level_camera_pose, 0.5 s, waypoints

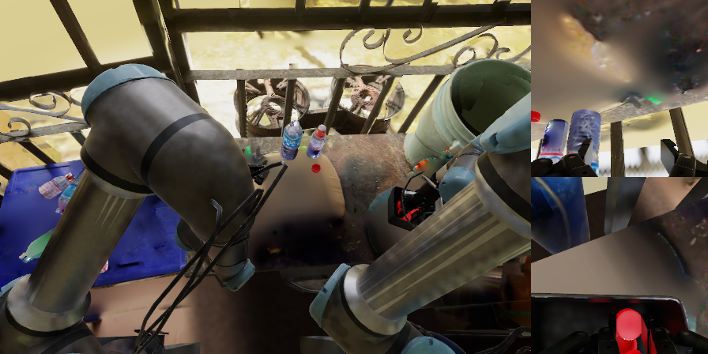R 467 820 308, -18 97 -16, -94 -12 33, 28. L 5 777 466, 39 55 74, -88 -2 47, 72. Camera 867, 5 89 46, 100 -5 0
R617705327482597484406488533028 L501694367539555574412498547072

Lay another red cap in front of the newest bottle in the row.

R586691337485599495443496582000 L453694355526569568410491543072
